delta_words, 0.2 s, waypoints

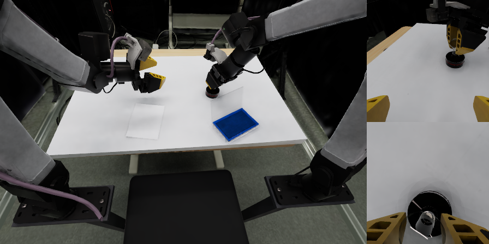R 126 407 483, -36 90 23, 75 13 65, 32. L -73 341 459, 87 25 43, 43 6 -90, 77. Camera 462, 3 80 60, 100 -3 0

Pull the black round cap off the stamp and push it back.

R right 4 down 3 away 2 cw 2 close 32 L down 2 away 1 tipaway 0 open 1
